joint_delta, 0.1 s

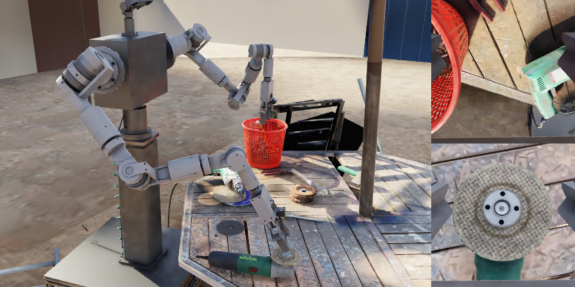R joints 136 -67 -106 -64 29 73 13, 677 -329 135, 50 9 -86, 17 -99 0, 74. L joints 49 69 -83 -110 -49 138 -50, 398 460 287, -1 -3 -100, -2 -100 3, 74. Camera 901 -1614 948, -32 88 -34, 94 34 0

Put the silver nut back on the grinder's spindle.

R503506505477501527505500
